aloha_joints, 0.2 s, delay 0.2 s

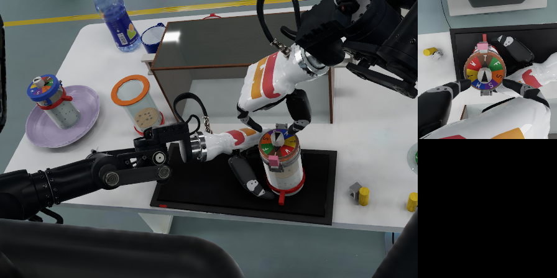R joints 100 -34 -24 78 -96 -1 40, 387 -95 171, -7 0 -100, 7 100 0, 43, tips -9 100 205, -9 165 210, -16 119 145, -37 124 145, -55 128 144. L joints -49 1 -18 -53 86 -5 -10, 388 -90 37, -43 -64 -64, 83 -55 0, 89, tips -16 92 184, -16 204 187, 1 134 131, 21 141 129, 39 150 128. Camera -16 -215 715, 54 32 -77, 21 -95 -25
[-0.849, 0.018, -0.313, -0.932, 1.504, -0.081, -0.177, 0.93, -0.016, 0.092, 0.184, -0.016, 0.204, 0.187, 0.001, 0.134, 0.131, 0.021, 0.141, 0.129, 0.039, 0.150, 0.128, 1.747, -0.595, -0.423, 1.360, -1.680, -0.010, 0.693, 0.41, -0.009, 0.100, 0.205, -0.009, 0.165, 0.210, -0.016, 0.119, 0.145, -0.037, 0.124, 0.145, -0.055, 0.128, 0.144]

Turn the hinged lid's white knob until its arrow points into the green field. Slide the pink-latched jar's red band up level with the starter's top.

[-0.846, 0.022, -0.306, -0.943, 1.501, -0.072, -0.172, 1.00, -0.016, 0.092, 0.184, -0.016, 0.204, 0.187, 0.001, 0.134, 0.131, 0.021, 0.141, 0.129, 0.039, 0.150, 0.128, 1.737, -0.597, -0.426, 1.369, -1.688, -0.018, 0.678, 0.38, -0.009, 0.100, 0.205, -0.009, 0.165, 0.210, -0.016, 0.119, 0.145, -0.037, 0.124, 0.145, -0.055, 0.128, 0.144]
